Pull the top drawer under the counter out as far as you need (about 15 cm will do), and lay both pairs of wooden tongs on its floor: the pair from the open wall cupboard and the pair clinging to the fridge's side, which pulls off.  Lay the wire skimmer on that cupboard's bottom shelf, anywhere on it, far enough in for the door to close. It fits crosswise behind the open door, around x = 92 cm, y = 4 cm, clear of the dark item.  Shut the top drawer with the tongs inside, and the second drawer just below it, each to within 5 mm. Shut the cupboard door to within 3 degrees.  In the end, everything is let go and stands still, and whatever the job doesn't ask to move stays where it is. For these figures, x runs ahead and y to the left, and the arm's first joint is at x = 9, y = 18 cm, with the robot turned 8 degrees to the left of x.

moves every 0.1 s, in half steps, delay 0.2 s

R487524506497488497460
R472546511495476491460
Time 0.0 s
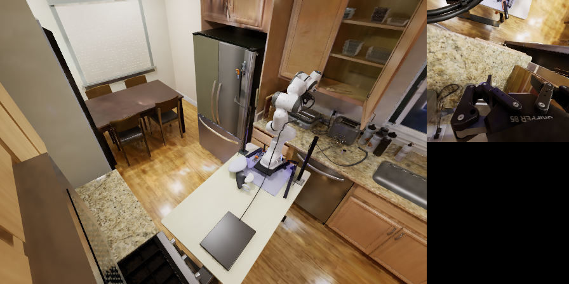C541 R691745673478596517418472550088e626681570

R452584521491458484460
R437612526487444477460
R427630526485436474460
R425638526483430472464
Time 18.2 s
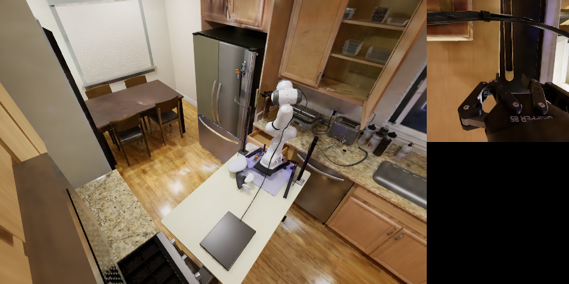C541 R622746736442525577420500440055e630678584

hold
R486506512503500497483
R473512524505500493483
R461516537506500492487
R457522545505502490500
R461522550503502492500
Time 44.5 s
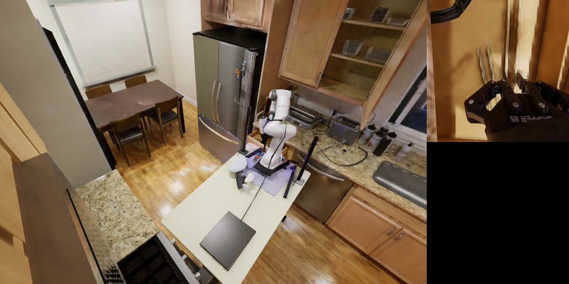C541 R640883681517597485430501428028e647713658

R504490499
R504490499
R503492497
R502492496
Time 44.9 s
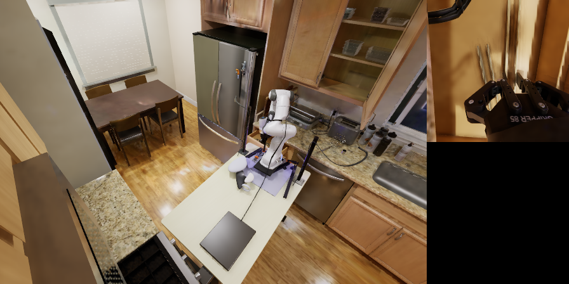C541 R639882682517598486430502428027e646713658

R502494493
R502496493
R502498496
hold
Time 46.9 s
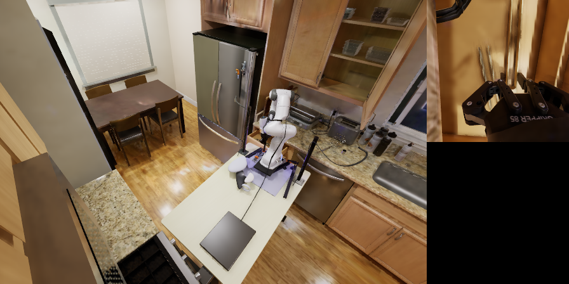C541 R640881682516598486430501428037e647712657

hold
R497472503
R494444502
R493392504
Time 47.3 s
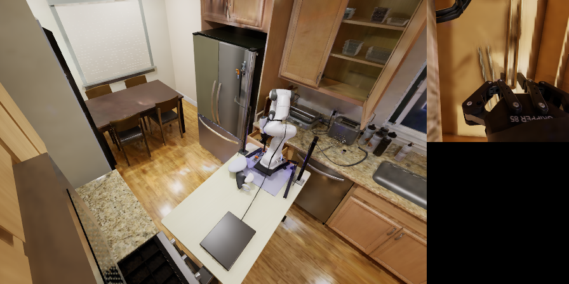C541 R639881681516598485430501428037e647711655

R494346505
R486334502505498496500
R478336496506498495500
R448374487509500492500
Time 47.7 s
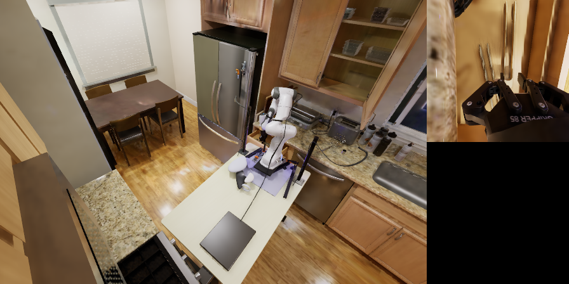C541 R636870683514598484430499429037e648704649

R419410481509502492500
R378448479511504491500
R347474480512508489500
R331488486515510490500
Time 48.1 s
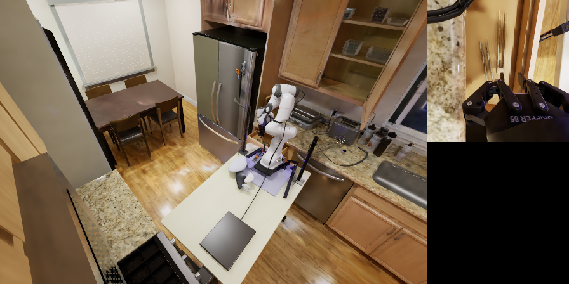C541 R625852682516598487430502428037e642691635

R328492492515512490500
R359510504515512490500
R390528514512510492500
R435566523509508495500
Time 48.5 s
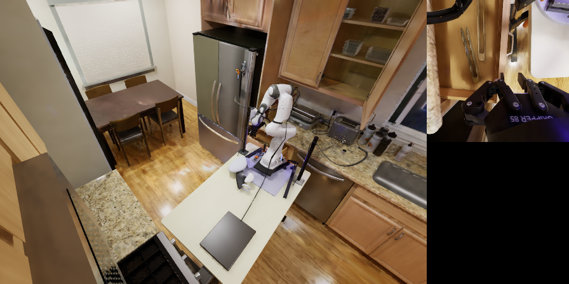C541 R600850678520598492429509431037e633691635

R468596531507508496500
R492610534505506496500
R496614532504506499500
R490584528504504502500
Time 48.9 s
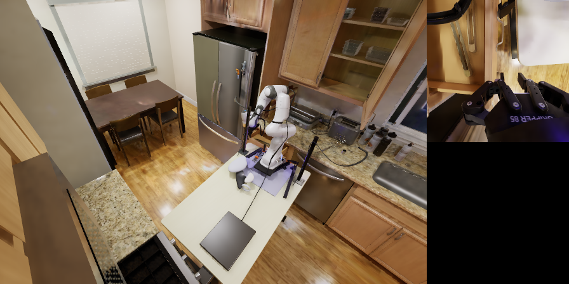C541 R593856678523597494428513432037e627695640

R486554523505504503500
R484528522507502502500
R484512522508502501500
R486506520508502501500
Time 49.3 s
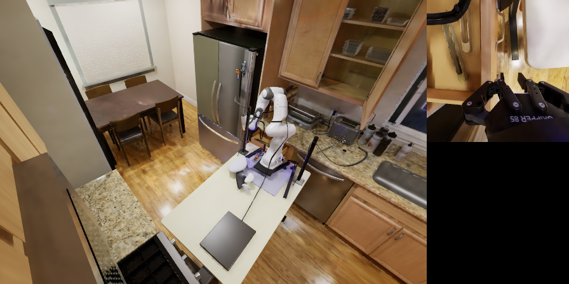C541 R594868679523597492427511433037e626704649

R489504518508502501500
R491506514507502502500
R494506508
R497506503
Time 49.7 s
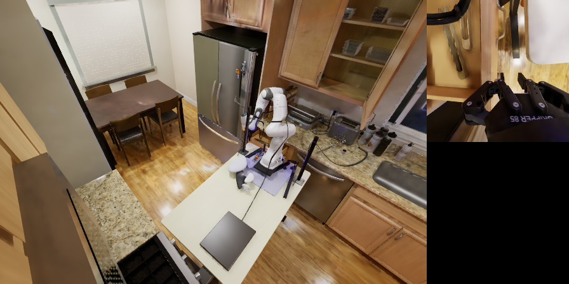C541 R593868681522597495427513433037e625704650

R500504500
hold
hold
hold
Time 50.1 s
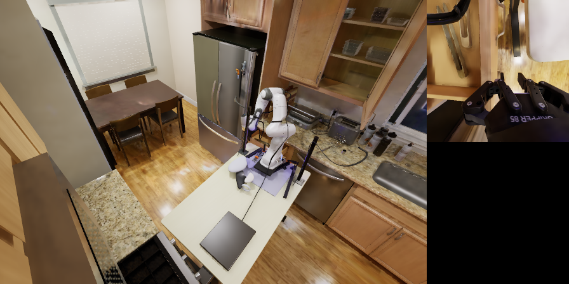C541 R592869682522597495426514434037e624705650

hold
R525504513502500493500
R548508527507500486500
R581516543510502478500
R601520555513502473500
R622526566515504466500
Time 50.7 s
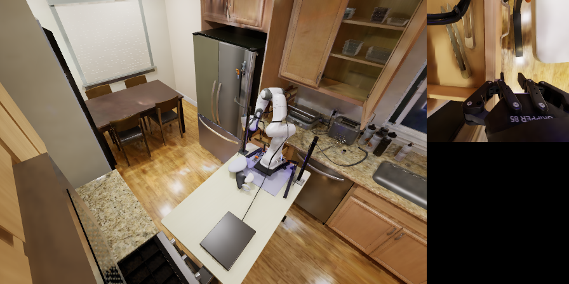C541 R596870684525597498427517434037e623706651

R637530574515504463500
R643540572517506461500
R639550567518504463500
R627564556516504464500
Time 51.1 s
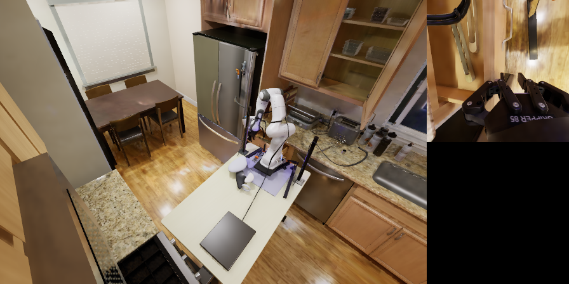C541 R611874693538592506430532437037e621710653

R616574547515504468500
R599570543512504474500
R588564543508502479500
R574548542507502486500
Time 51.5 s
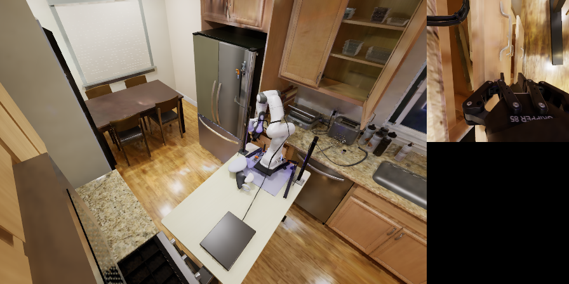C541 R629882700550585512434547441037e618717658

R568532544505502490500
R562520544503502492500
R561514542
R545510530
